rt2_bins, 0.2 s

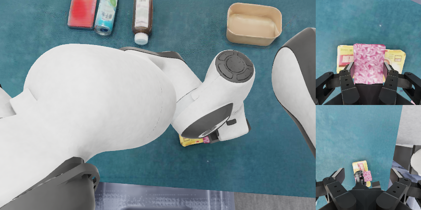R 325 -295 301, -4 -2 -100, -100 -2 4, 85. L 340 -163 64, -3 -2 -100, -28 96 -2, 53. Camera 105 -20 870, 34 0 -94, -1 -100 0

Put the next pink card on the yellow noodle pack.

0 128 128 128 128 128 128 0 128 128 128 128 129 128 126
